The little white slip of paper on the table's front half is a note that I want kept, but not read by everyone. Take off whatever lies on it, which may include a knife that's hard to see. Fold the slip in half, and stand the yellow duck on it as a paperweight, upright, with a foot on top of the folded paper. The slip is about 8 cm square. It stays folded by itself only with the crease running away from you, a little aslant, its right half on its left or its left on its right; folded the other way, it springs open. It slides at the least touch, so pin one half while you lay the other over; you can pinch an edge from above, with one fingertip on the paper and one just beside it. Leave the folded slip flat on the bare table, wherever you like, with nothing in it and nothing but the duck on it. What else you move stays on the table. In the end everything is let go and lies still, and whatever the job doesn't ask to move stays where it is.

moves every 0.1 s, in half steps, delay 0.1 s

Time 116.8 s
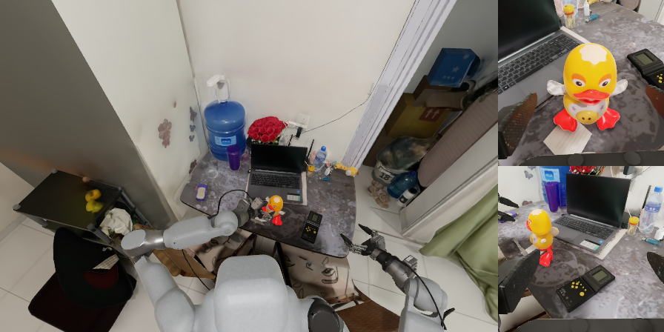C548 R605716350456530585589502545101e607732209 L525739392563555555566500425101e389709330

L505500504e501466506
L498502503
hold
hold
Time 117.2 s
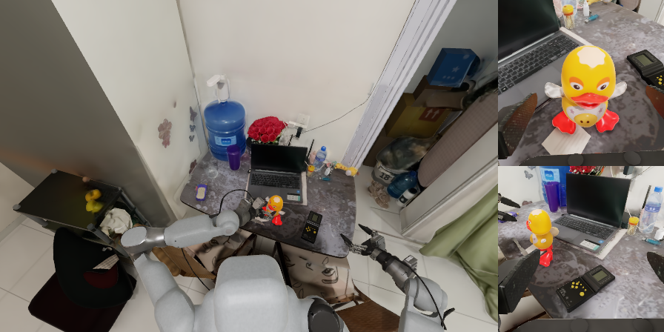C548 R605716350456530585589502545101e607732209 L526739392563555555566500425101e390705332

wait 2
L510508510
L520516520
L534530528
L542540534e542494534
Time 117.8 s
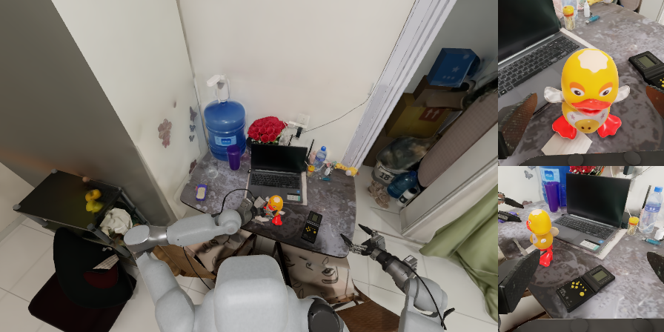C548 R605716350456530585589502545101e607732209 L529741395563554556566501425100e393706334

L540540533e542488531
L532534531
L522524524
L518520516
